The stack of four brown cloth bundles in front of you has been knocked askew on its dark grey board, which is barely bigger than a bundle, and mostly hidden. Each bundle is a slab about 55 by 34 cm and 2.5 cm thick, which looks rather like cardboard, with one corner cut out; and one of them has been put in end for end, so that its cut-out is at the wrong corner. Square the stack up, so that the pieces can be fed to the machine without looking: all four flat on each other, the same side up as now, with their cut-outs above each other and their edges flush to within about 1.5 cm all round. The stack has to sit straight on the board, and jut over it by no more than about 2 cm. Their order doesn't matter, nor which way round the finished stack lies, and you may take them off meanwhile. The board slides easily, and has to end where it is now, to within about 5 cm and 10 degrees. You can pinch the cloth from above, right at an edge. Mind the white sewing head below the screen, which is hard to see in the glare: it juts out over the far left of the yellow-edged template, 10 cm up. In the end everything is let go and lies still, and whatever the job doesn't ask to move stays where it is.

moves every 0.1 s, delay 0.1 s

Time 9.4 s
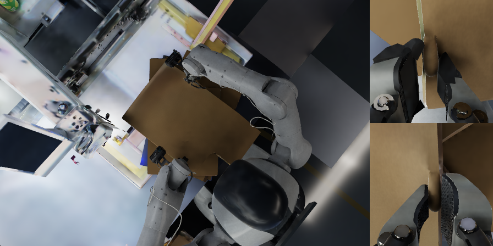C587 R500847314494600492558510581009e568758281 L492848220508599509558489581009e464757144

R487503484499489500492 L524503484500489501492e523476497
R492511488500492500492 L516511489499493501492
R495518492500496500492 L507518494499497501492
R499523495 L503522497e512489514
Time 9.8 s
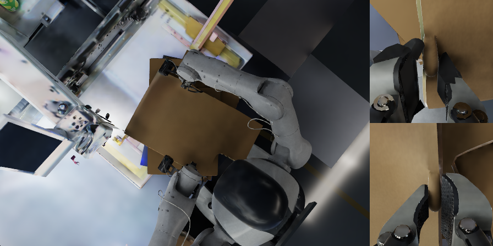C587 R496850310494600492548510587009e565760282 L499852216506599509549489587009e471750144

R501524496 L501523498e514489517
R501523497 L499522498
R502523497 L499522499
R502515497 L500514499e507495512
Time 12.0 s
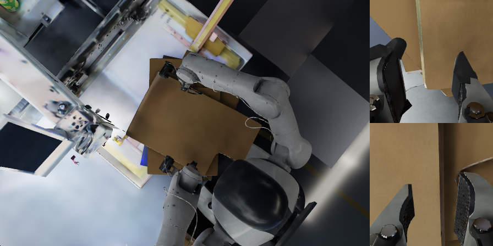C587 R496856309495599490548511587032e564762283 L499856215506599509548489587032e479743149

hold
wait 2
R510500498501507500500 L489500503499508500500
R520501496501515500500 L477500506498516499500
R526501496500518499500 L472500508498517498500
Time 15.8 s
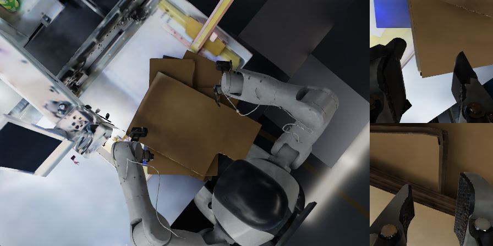C587 R534860302488599502599512498032e594745274 L452861227520597486598479498032e464764170

R503526497 L501524498
R503515496 L501514498
R501509498 L500508499
R501508498 L500507499
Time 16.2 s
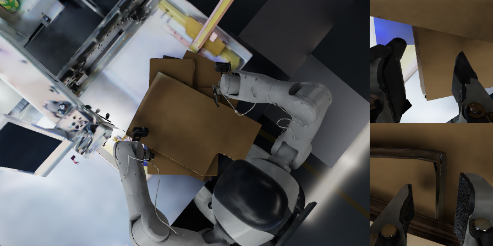C587 R534868301489599501599511498032e590748277 L452868227520597485598479498032e463767172

R501504498499500499468 L500504499500500500468
R501502498499500499468 L500502499500500500468
R503503498499500499481 L500501499500500500482
R500502497499500500488 L502501500500500499491
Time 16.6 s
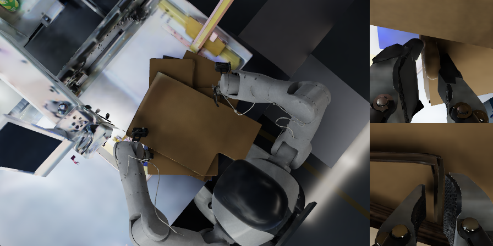C587 R535868301490599501599510498013e590748278 L452869227520597485598480498010e463767172

R499502497499500500489 L502501500500500499491
R499501497499500500490 L502501500500500499491
R499501497499499501491
R498501497
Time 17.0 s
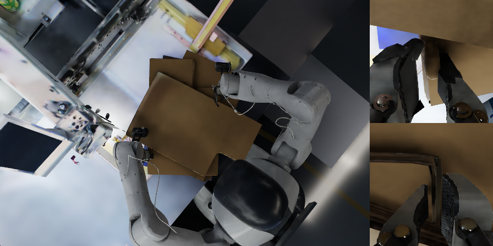C587 R535869301490600501599510498010e590748278 L452869227520597485598479498010e463767172

R498489497 L502488500
R498477497 L501476500
R497464498 L499463503
R496457500 L497456505
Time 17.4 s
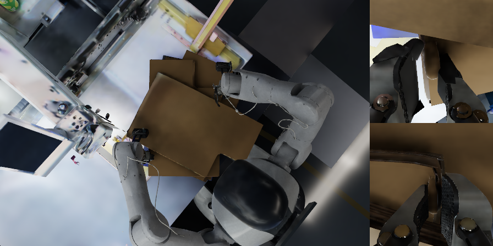C587 R536863301491600499600509498009e592747276 L453864225522596483597477498010e464766171

R495471502 L497471505
R494488502 L497488505
R497497499 L498496503
R497497498 L498496503
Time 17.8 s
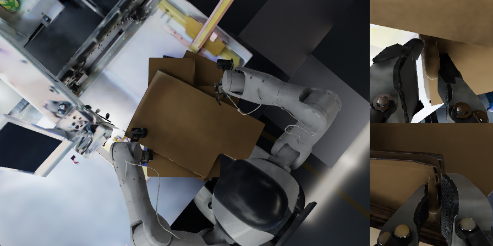C587 R535855301490600500599510498009e596744271 L453855226521596484598478498010e465762169

R497497498 L498497503
R497497498 L498497503
R497498498 L499497502
R498499498 L499498502
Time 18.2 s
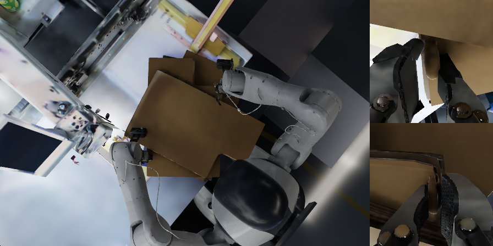C587 R535855301490599500599510498009e596744271 L452855226521597485598478498010e465762169

R498499499 L500498502
R498499499
hold
hold
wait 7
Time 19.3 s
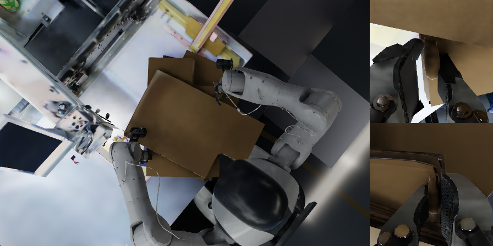C587 R535855301490599500599510498009e596744271 L452855226521597485598479498010e465762169

hold
hold
hold
hold
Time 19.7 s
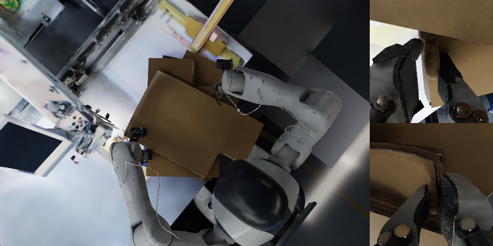C587 R535854301489599500599511498009e596744271 L452854226521597485598479498010e465762169

hold
hold
hold
hold
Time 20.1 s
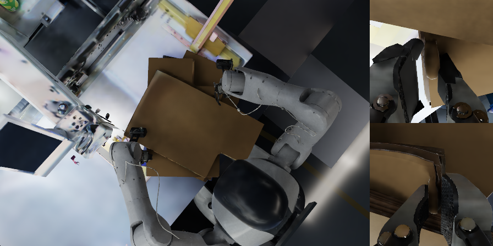C587 R535854301489599500599511498009e596744271 L452854226521597485598479498010e466762168

hold
hold
R493500509500494500492 L513500492500494500491
R486500518500487500492 L525500483500487500491
R486500516500489501492 L522500483500489500491
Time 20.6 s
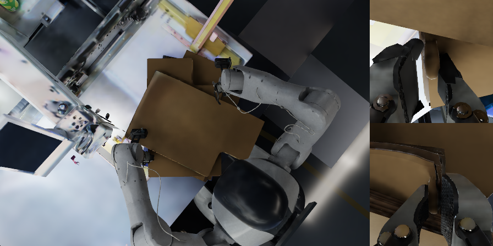C587 R533854305490600500599510508009e594745273 L457855223521597487598479508010e466759165

R484501514499489500492 L524500485500489500491
R481501517499486500492 L529500484500486499491
R484501513499489501492 L524499487501489499491
R483501511500489500492 L525499489501489499491
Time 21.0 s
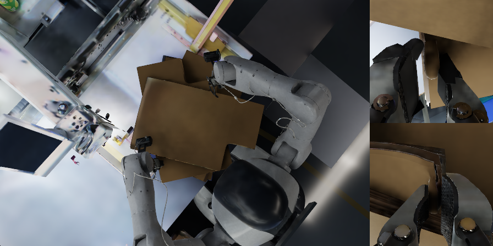C587 R527854311490599498597510523009e590748278 L466855218523597490595480523010e469754158

R480501513500485500492 L530500488500486500491
R482501510499488500492 L525500490500490500491
R482502509499489500492 L525499493501490500491e502496483
R478502511500486500492 L531499493501486500491e501497480
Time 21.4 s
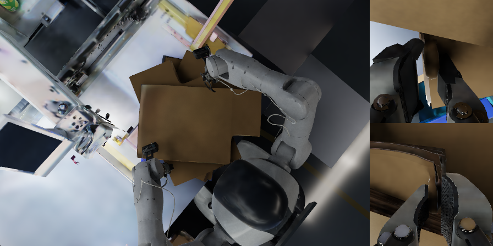C587 R519853317490599496590511542009e582752281 L478855213524597494589480542009e471750151

R482502509500489499492 L526499495501489499491
R481502507500489499492 L526499497501490499491
R477501508500485500492 L532499498501486500491
R481502506500488500492 L526499498501490500491
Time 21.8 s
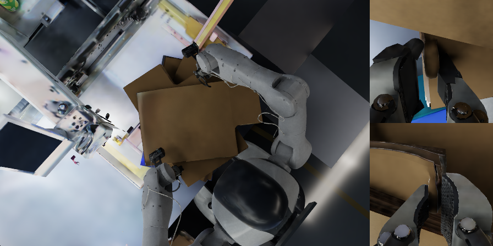C587 R512853320491599495582511557009e576756283 L489855212526597499580479557009e472748146

R481503504499489499492 L525499501501490500491
R476502505500486499492 L531499503501486500491
R479503503500489499492 L525499502501490501491e499501497
R479503502500489499492 L524500504501490501491e499501501
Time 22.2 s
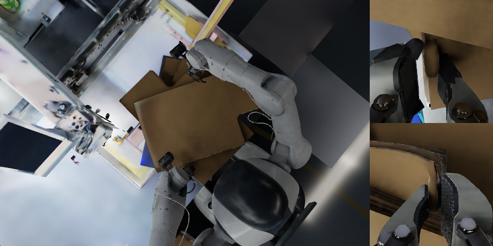C587 R503853323492599493570511571009e567762285 L500855211525597504568480570009e474747145

R476502503500486500492 L531500508501487499492
R480503501500488500492e484517503 L524500506500490500492
R483505500500490499492 L520502506501492501492
R482505500500490500492 L520503508501490501492
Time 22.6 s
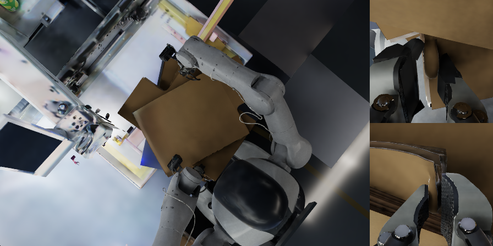C587 R495852324494599491556511582009e560768286 L512855214525597508555479581009e476746147

R486514499501493500492 L514511506500494501492
R493521500501497499492 L506518504501497501492
R498523500 L503520502
R499522500 L500520501
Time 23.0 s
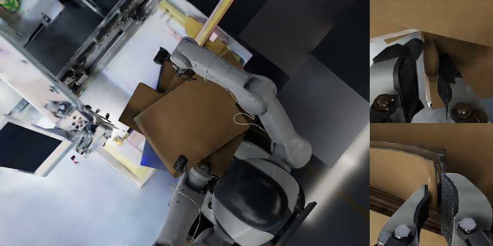C587 R490859323495599491548511587009e555774287 L517860215522597511548479585009e478745155

R500521501 L499520501
R501522500 L499520501
R502518500 L499515501
R502514501 L499511501
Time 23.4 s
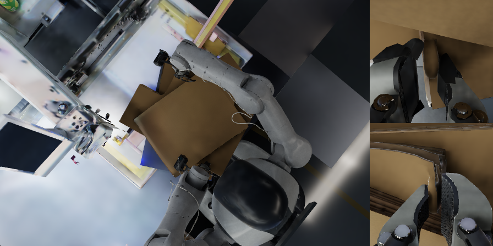C587 R489865323494599491548511587009e554777287 L517868215523597511548479585009e477747160

R502510501500500500525 L499506501500500499524
R502507500500500500525 L498503501500500500524
R503504501500500499518 L498501500500500500518
R503503503 L499502497
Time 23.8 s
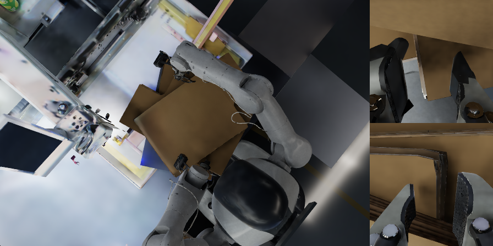C587 R489867322494599490547512587033e554777288 L517868216523597512548478585032e476748161

R502503504 L499502497
R502504504 L499502497
R502503504 L500502498
R502478503 L500477498
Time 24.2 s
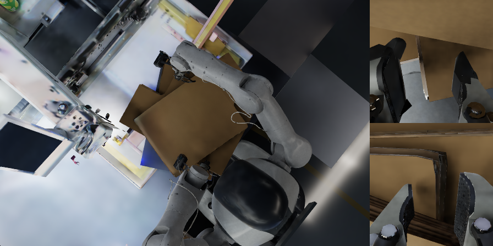C587 R490867323495599490548511587033e554777287 L517869216523597512548479585032e477747159

R501453502 L500453499
R497461503 L499465505
R496485501 L499488505e499499491
Le496502499
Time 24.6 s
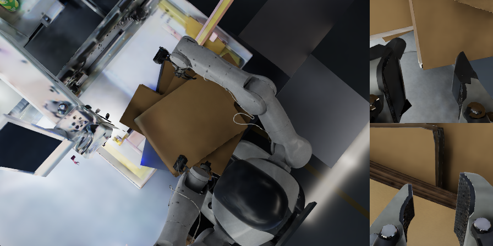C587 R490855324495599491548511587033e556774286 L517857216523597511548479585032e479744152

hold
hold
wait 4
R509500493500502499500 L490498510501508503500
R518500486500504499500 L480496519503515506500
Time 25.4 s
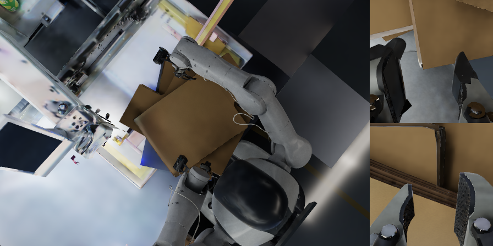C587 R490856323495599490549511587033e556772286 L516857216522597511551479584032e478745152

R523498484500504499500 L477497525505517507500
R524498485500504498500 L478500523504518507500
R523498485500505498500 L479500523503518506500
R523499485500505499500 L478500523502517506500
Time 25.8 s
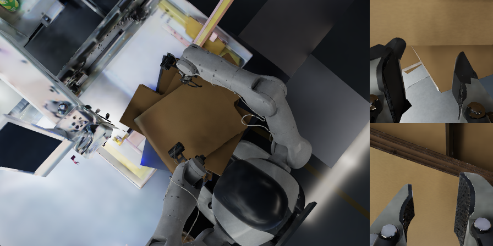C587 R499856315497599490554510584033e563764284 L507856225515598512573481566032e476747156

R523498485500504499500 L476501523502517507500
R524498485500504498500 L476501523502517507500
R523499485500504498500 L476501522502517507500
R523499485500505499500 L476501522501518508500e498507515
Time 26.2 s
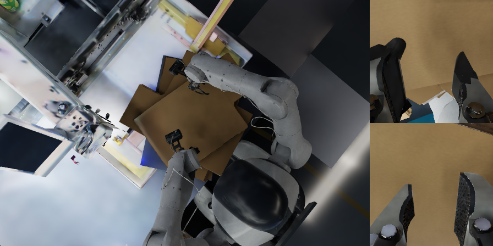C587 R508856308499600490559508580033e570757282 L498856235509599512589487543032e477748163

R523499485500505499500e522489498 L476501522500518508500e497508516
R523499485500504499500e522490499 L479500523501518507500
R521499483499504499500 L477500523501517507500
R521498483499504499500 L476501522500517507500
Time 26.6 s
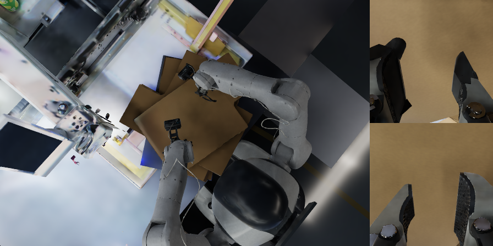C587 R518856300501599490565507576033e578752279 L487856246500599513599498513032e477751170

R522499484500504499500 L475501522499517508500
R522499484500504499500 L475501521499517508500
R522499484500504498500 L475500522499518508500e496513515
R522499485500505498500 L475500522498517508500e495514515
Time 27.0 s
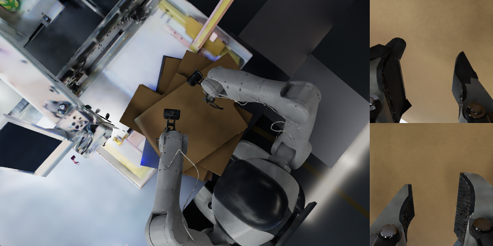C587 R526856294503599489569506572033e584749277 L479856254493599513599508489032e479753176

R522499485500505499500 L479500523498517507500
R523499485500504499500e522495497 L478500523498518508500
R523500484500504499500e522496497 L475501522498517508500
R521500483500504499500 L475501522498517508500
